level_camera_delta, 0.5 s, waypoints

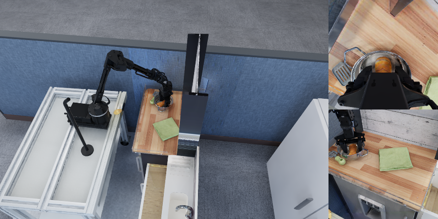R 5 1006 850, 0 100 1, 51 1 -86, 42. Camera 1028, 0 78 62, 100 0 0

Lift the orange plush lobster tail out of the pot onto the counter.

R497505495499502501458
